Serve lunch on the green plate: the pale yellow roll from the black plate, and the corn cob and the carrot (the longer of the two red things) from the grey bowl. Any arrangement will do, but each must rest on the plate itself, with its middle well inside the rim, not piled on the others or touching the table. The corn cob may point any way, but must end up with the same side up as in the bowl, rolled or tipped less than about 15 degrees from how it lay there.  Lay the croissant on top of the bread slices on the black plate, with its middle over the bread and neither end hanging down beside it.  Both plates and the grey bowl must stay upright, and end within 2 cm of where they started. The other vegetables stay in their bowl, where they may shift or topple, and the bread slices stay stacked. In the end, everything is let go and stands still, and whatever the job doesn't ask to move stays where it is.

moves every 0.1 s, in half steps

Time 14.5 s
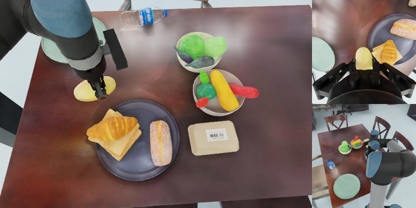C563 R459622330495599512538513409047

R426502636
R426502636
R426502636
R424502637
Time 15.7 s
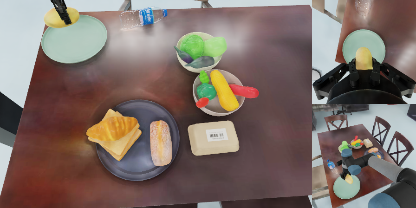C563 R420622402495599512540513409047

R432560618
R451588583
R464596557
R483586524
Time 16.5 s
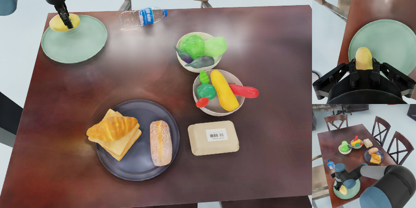C563 R412644417496599512540513409047

R494526500
R496514500501500502525
R496512500501500502525
R496508500501500502525
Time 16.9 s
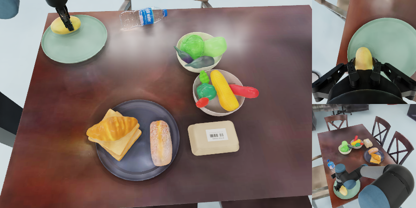C563 R412646417496599513540513409061

R494508500499498503518
R496508500499498503505
R496508500
R498504501
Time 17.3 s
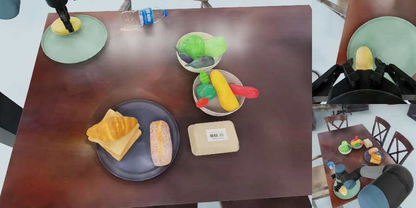C563 R411647417495599512540513410073

hold
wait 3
R501476497
R502452495
R513418489501504497500
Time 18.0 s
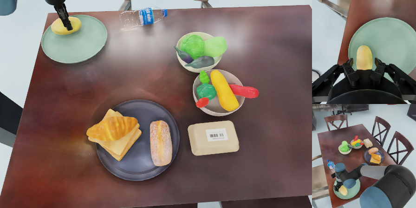C563 R411642417494599512540513409073

R522404485502510495500
R553394471502518489475
R577394460502524484475
R611426444504528481478
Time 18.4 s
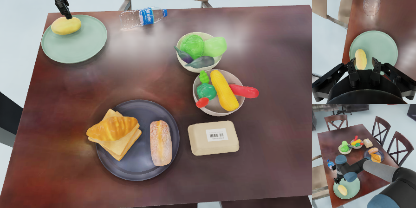C563 R421625411502599513531512406051

R625456435504530481494
R637486428502530482500
R637492428502530482500
R639498427502528484500
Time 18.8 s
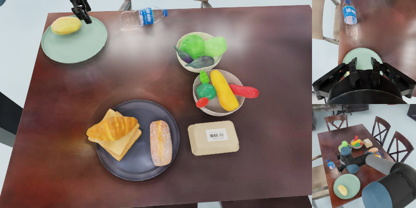C563 R444622399515598513515511402048

R639498427502528484500
R639498427502526484500
R639498427502528482500
R638498425502528482500
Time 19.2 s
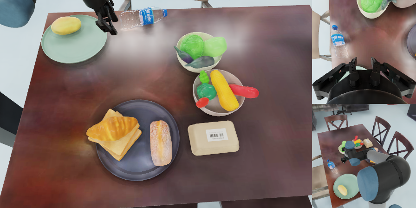C563 R468622386527596511499512401048

R638498425502528484500
R638498425502526484500
R638498425502526484500
R638498425502528484500
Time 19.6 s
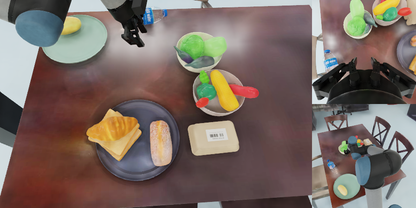C563 R493622373537592508484514402048

R638500425502528484500
R638500425502528484500
R636500424502528482500
R638498423502528484500
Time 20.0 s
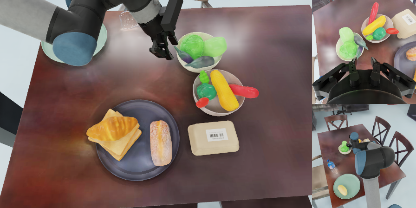C563 R517623360547588502469518407048

R636500424502528484500
R638498423502528484500
R636500424502528484500
R630500426501526485500
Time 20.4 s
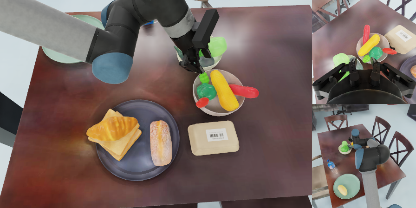C563 R542622347555583494456523413048

R625502430501524487500
R602502441502520489500
R584500450503518490500
R543500473500510494500
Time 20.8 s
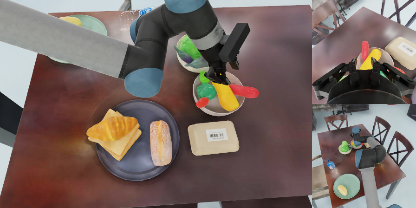C563 R559623338560579488448528419048

R520500486
hold
hold
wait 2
R516500485500502500500
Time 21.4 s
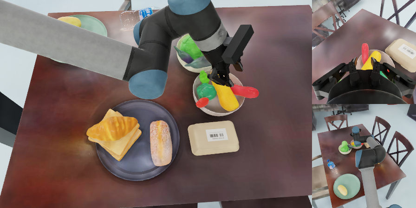C563 R561623337560579487447527420048

R532502473500504500500
R550516463500506500500
R553530465
R546538476
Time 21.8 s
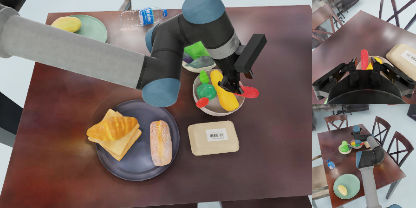C563 R569626331560579486445528421048

R535538484
R525534492
R523532493
R516522496
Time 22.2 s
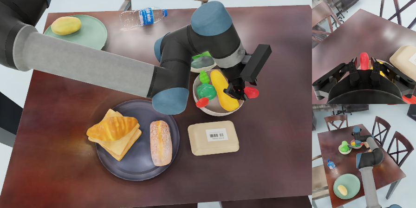C563 R574631330560579485445527421048

R509514496
R504506499500502500460
R502504499500502500460
R502502499500500500460
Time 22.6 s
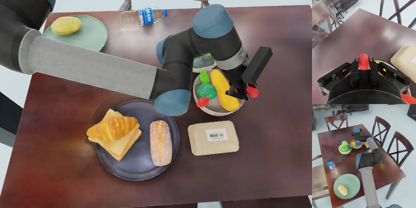C563 R575633329560579485444527422031

R500502500500500500469
R498500501500500500470
R498500501501500502470
R497484499501510502470
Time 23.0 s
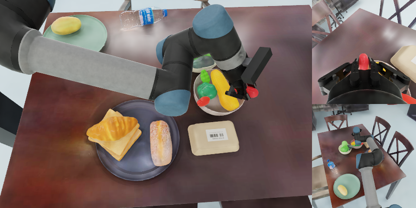C563 R574632329559579485444527422030

R497466497500522500490
R497444497500522500490
R497428499499510498490
R496402501
